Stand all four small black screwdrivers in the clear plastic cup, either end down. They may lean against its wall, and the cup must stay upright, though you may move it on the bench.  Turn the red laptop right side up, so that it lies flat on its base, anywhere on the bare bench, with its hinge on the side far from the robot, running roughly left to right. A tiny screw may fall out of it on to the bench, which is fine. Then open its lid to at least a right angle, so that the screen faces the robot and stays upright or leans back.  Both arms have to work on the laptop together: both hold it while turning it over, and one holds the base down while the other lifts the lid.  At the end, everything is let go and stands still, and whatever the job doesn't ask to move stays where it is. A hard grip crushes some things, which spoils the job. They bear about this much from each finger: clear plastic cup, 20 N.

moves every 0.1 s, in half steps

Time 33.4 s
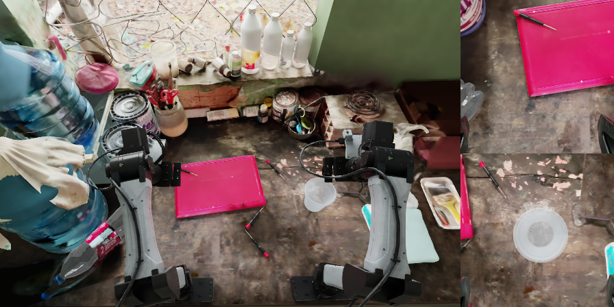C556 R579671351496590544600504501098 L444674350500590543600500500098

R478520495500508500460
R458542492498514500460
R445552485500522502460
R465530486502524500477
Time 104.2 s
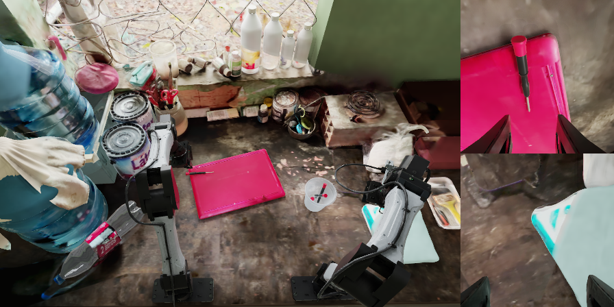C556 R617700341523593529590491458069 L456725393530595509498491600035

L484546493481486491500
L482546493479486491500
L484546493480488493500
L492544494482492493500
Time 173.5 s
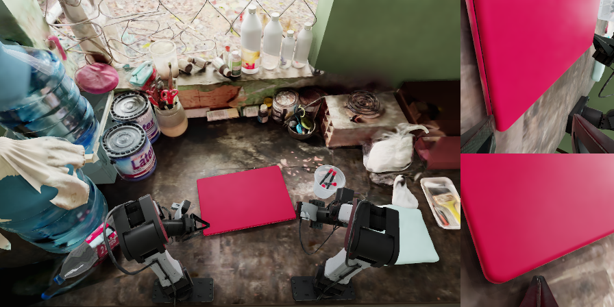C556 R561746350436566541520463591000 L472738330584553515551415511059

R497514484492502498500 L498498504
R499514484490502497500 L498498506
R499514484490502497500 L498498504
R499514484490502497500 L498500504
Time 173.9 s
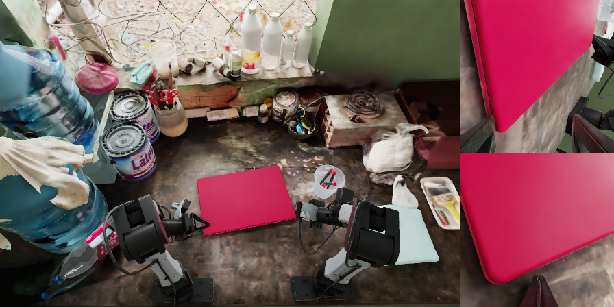C556 R561746350436565541520463591000 L472738331584553515552415510059

R499514484490502497500
R499514484490502497500
R499514484490502497500 L508502502
R499514484490502497500 L516502503
R499514484490502497500 L522508493
R499514484490502497500 L526514475
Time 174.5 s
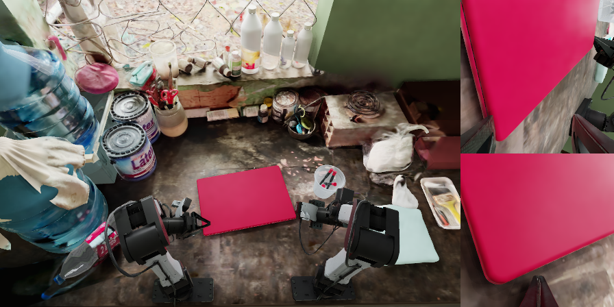C556 R561746350436565541520463591000 L473738332583554517554416507059

R499514484490502497500 L536504474492498496500
R499514484490502497500 L547492477490500493500
R499514484490502497500 L563474484487500491500
R499514484490502497500 L577458489487500485500
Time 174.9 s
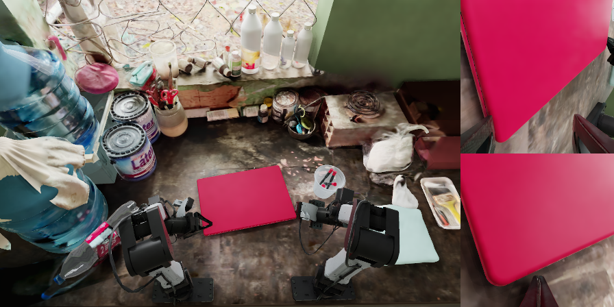C556 R561746350437565541520463591000 L474739332576563517563423506060

R499514484490502497500 L580444497487498475500
R497514484490502497500 L580432503490496465500
R497514484490500497500 L578420505495496454500
R495514482490500499500 L576410507499498448500
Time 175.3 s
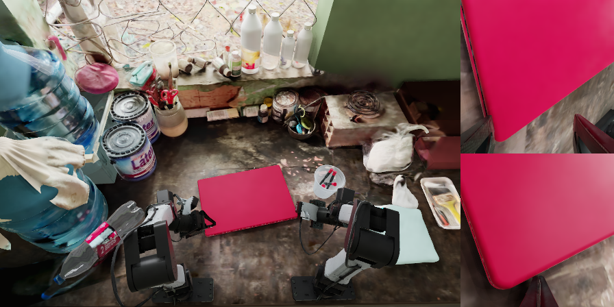C556 R562746350438566542521462590000 L476738332568572514571431513060

R493514484492500500500 L574402508505500446500
R491514481490498501500 L572398510509504446500
R489514481490498501500 L567394512511504447500
R487514481490498501500 L565394514513506447500
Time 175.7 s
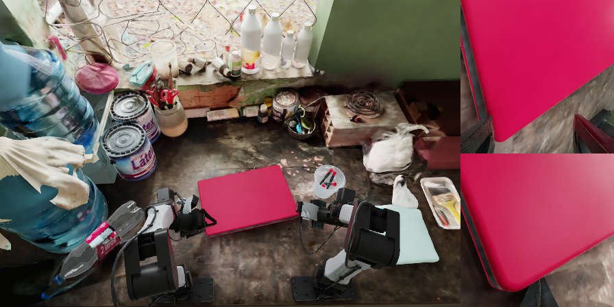C556 R563746350439567542521462590000 L477734331568572514570431516060

R487514481490498501500 L565404514513506447500
R485514481490498503500 L565414514513506447500
R485514481490498503500 L563420514515506447500
R485514481490498503500 L563422514515506447500
R485514481490496503500 L563422514515506447500
R485514481490496503500 L563422514513506447500
R485514481490498503500 L563422514513506447500
R485514481490498503500 L563422514515506447500
R485514481490496503500 L563422514515506447500
R485514481490496503500 L563422514513506447500
R485514481490496503500 L548434509515504447500
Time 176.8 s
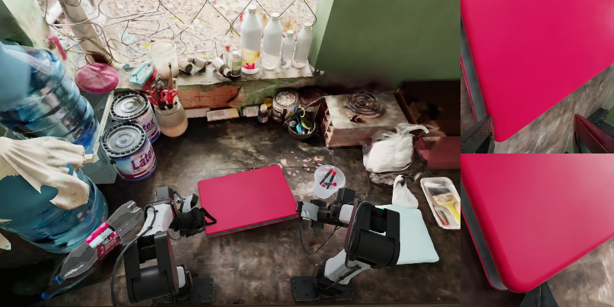C556 R563746350439567542521462590000 L477732331569572513570430516060

R485514481490498503500 L530446504515504449500
R485514481490498503500 L514460499513502449500
R485514481490496503500 L478500499512498473500
R485514481490496503500 L460524496511498489500
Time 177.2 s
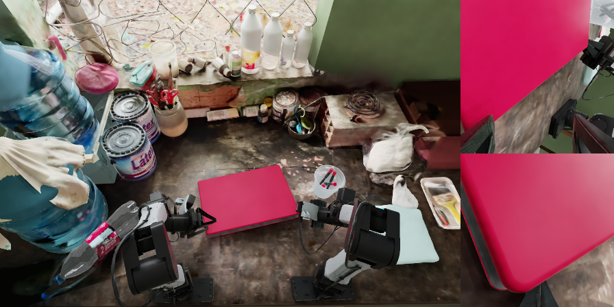C556 R563746350439567543521462590000 L478728330582555517553416515060

R485514481490496503500 L455534489508500496500
R485514481490498503500 L469540490506496498500
R485514481490498503500 L482542495506490500500
R485514481490496503500 L494544492502484502500
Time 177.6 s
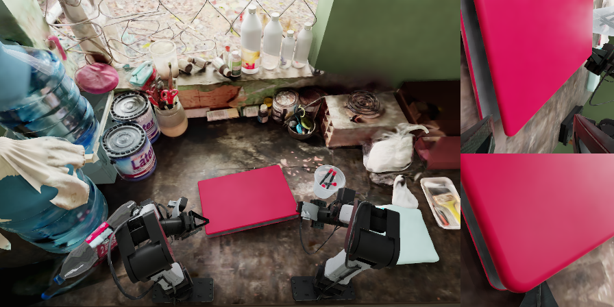C556 R563746350439567543521462590000 L472732332581553524552416510060

R485514481490496503500 L503544484492478496500
R485514481490496503500 L523526489488474491500
R485514481490496503500 L540510500489472489500
R497500482494494506500 L554498503485470487500
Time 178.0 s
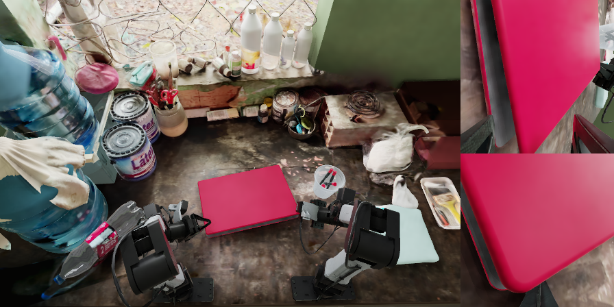C556 R563746350439567542521463590000 L474736334576553537554416508060

R509486483495492510500 L560498500477466481500
R519474487499490512500 L547484493469466476500
R524460501509488513500 L537464490466466472500
R517458513517492511500 L528438494476476470500
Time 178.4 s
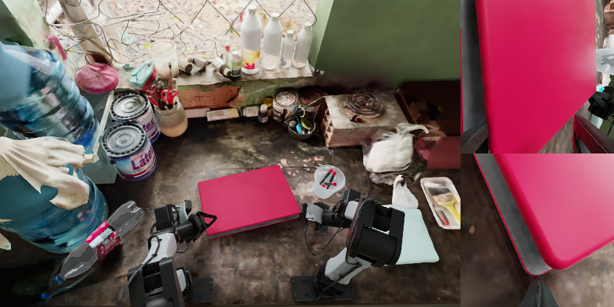C556 R564745344434567533521474594000 L479734335570555546551417522060

R513458523523496509500 L522420503486482471500
R509460521519500509500 L515410515495486476500
R507460516515502511500 L510396531503490480500
R507460516515504511500 L508392539509492483500
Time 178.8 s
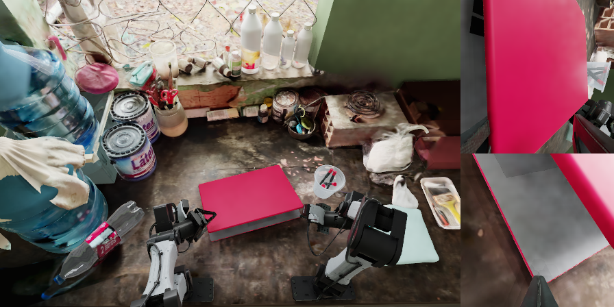C556 R564743343431564534522474594000 L479726335567555550543416534060

R509458517515504511500 L507392543513494485500
R491462515520502505500 L507396545515496487500
R473466514524498501500 L507394549519496489500
R455470509522496499500 L510408541521502491500
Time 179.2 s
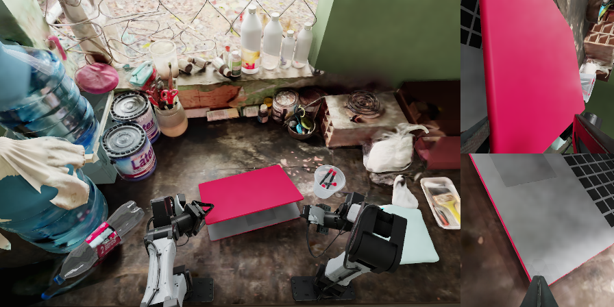C556 R562741343431562537521468592000 L478718339565554553538416540060

R446474503516494503500 L512424531521504491500
R441480513508498502500 L515436523521508491500
R438486524502502502500 L515442519520510493500
R436492528496506502500 L515442519520510493500
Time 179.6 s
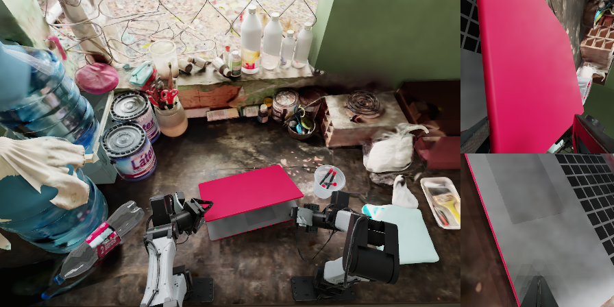C556 R552741344430561538515461591000 L478717340564554554537416540060

R436498528490510499500 L515442519520510493500
R461506520488512499500 L515442519520510493500
R487512515488514499500 L515442519520510493500
R501516512492512498500 L515442519520510493500
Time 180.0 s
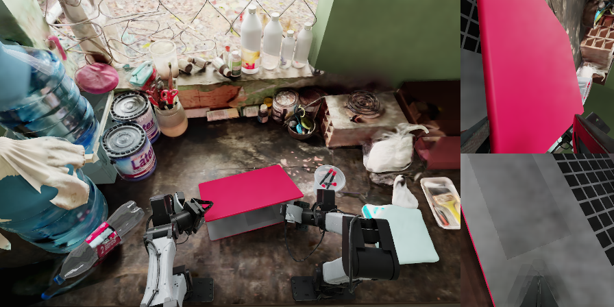C556 R545743346432564537517465592000 L478717340564554554537416540060

R502516508494506498500 L515442519520510493500
R506524500494504494500 L515442519520510493500
R513536491493502490500 L515442519520510493500
R517544485493502486500 L515448517518510493500
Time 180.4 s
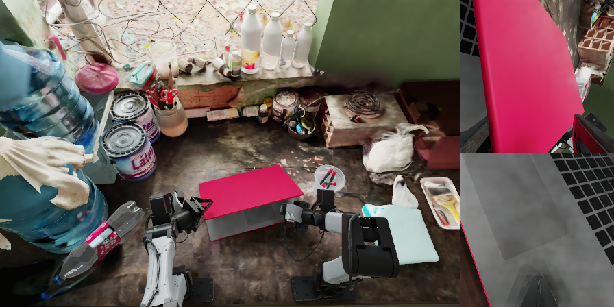C556 R545743347432563538518465592000 L478715341564553555536416539060

R521546483493502484500 L515454513518510493500
R523550481491502481500 L515454511518510493500
R523552481489502481500 L515456511516512493500
R525556477487504477500 L517456511516512493500
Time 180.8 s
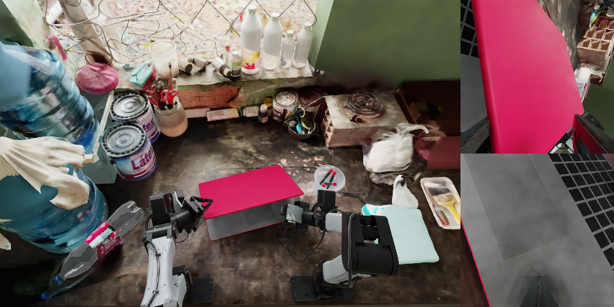C556 R545743347430561538518463591000 L478715341564553556536415539060

R528560476485504475500 L517456511516512493500
R530566474486506473500 L517458511516512493500
R534568472484506473500 L517458511516512493500
R534574468482506471500 L517458511516512493500
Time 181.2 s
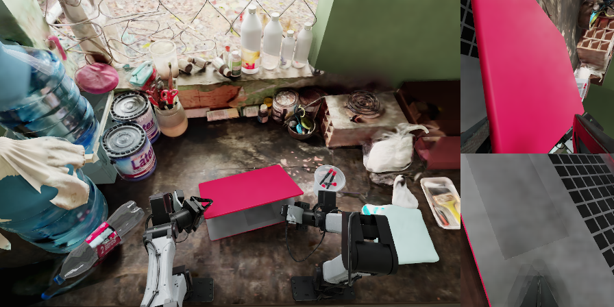C556 R545743347429560538517461591000 L478715341564553556536415539060

R534572470482508469500 L517458511516512493500
R534572470480508469500 L517458511516512493500
R536572472480510469500 L517458511516512493500
R536572472480510469500 L517458511516512493500
R534572470478510469500 L517458511516512493500
R534572470478510469500 L517458511516512493500
R536572470478510469500 L517458511516512493500
R536572470478510469500 L517458511516512493500
R534572470478510469500 L521434521516502493500
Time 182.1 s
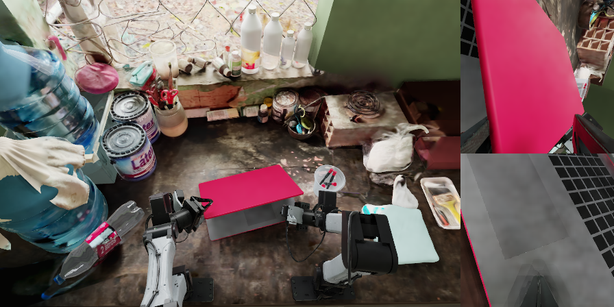C556 R545743347429559538516461590000 L478715341564553556536416539060

R534572470478510469500 L526410532519492491500
R536572470478510469500 L519394551519488491500
R536572470478510469500 L512388563515490487500
R534572470478510469500 L508396569511494483500
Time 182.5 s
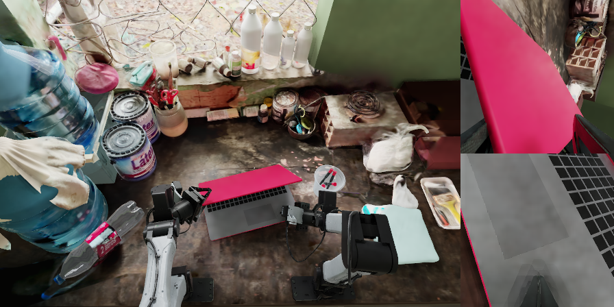C556 R545743347429559538516460590000 L477705349556552565534414539060

R534572470478510469500 L504404574513496485500
R534572470478510469500 L501416576513496487500
R536572470478510469500 L497426580511494491500
R534572470478510469500 L493436584510494493500
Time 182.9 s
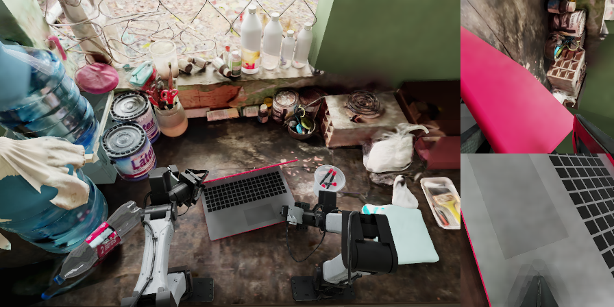C556 R545743347429559538516460590000 L476695361556546568527411538060

R536572470478510469500 L487444587510492495500
R536572470478510469500 L481456591508494496500
R534572470478510469500 L478464593508496498500
R534572470478510469500 L474476595508496498500
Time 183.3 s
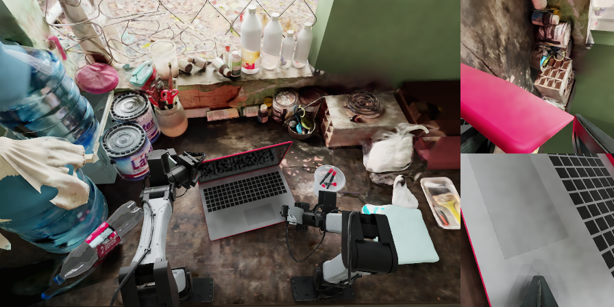C556 R545743347429559538516460590000 L474689374557543570525410535060

R536572470478510469500 L472484595506496498500
R536572470478510469500 L464498594504494500500
R534572470478510469500 L458510596502490502500
R534572470478510469500 L454522591500488502500
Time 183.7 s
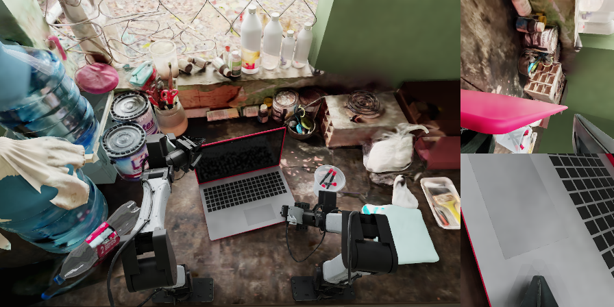C556 R545743347429559538516460590000 L473686388561538570523408530060

R534572470478510469500 L457528582500488504500
R534572470478510469500 L458532570498488504500
R536572470478510469500 L463530548498488504500
R536572470478510469500 L463532542496486504500
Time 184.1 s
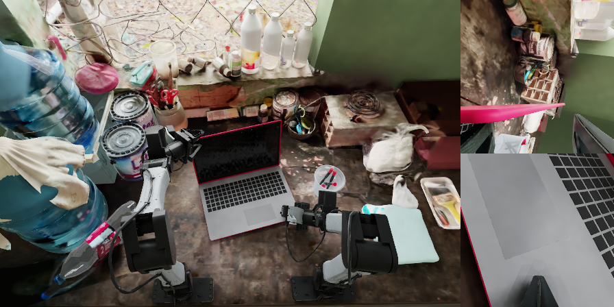C556 R545743347429559538516460590000 L471686396561536570523407529060

R534572470478510469500 L464534540496486504500
R534572470478510469500 L463538544496486506500
R536572470478512469500 L462540540494486506500
R536572470478512469500 L464540538494486506500
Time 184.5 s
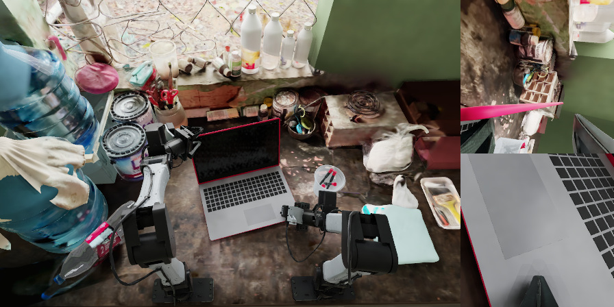C556 R545743347429559538516460590000 L470687399562536570522407528060

R536572472478510469500 L464540536494486506500
R536572472478510469500 L464540534494486506500
R534572470478512469500 L464540534494486506500
R534572470476512468500 L464540530494486506500
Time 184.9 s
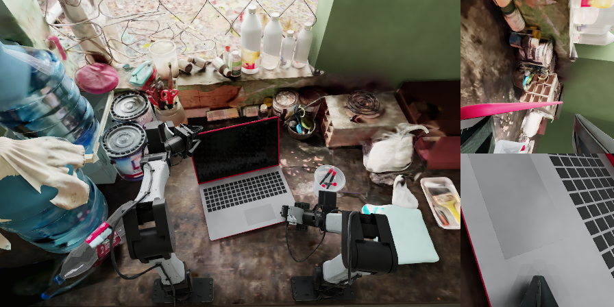C556 R545743347429559538516460590000 L470688402562536570522407528060

R536572472476512468500 L467538524494486506500
R536572472478510469500 L467538520494486506500
R536572470478510469500 L467536520494486506500
R534572470478510469500 L467538520494484506500
R536572470476512468500 L467538518494484506500
